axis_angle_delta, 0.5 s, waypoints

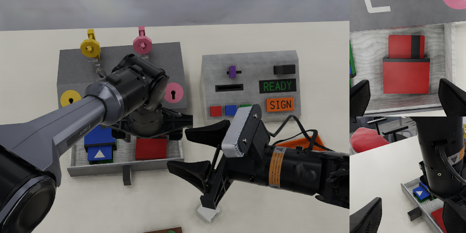R 269 11 197, 38 87 -32, 88 -45 -16, 62. L 373 73 70, 16 0 -99, -3 -100 -1, 73. Camera -16 37 729, 55 -2 -84, -4 -100 0

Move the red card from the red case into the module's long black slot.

right position: 0.0 0.1 -0.1; rotation: 0.67 0.74 -0.02 0.2; gripper: 6.2
left position: -0.2 -0.3 0.2; rotation: -0.29 0.90 -0.32 1.1; gripper: 7.3
